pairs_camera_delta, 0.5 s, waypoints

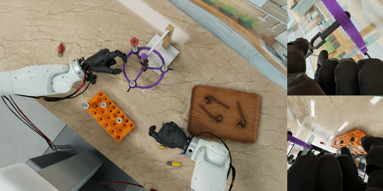R 55 141 1192, -45 0 89, 65 68 33, 29, tips -30 -115 187, -11 -156 200, -24 -119 109, -11 -114 98, 0 -120 88. L -79 -112 1141, 89 46 -5, 46 -88 9, 26, tips -42 135 200, -32 162 194, -32 128 106, -16 126 95, -5 130 83. Camera 1292, 0 -11 -99

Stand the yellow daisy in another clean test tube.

R: position x=+15 y=+45 z=+14 rotation rx=+7.2 ry=+18.0 rz=-26.1 grip=-1 | L: position x=+0 y=+0 z=+0 rotation rx=+0.0 ry=+0.1 rz=+0.0 grip=+2 thumb thumb_x=+0 thumb_y=+0 thumb_z=+0 index index_x=+0 index_y=+0 index_z=+0
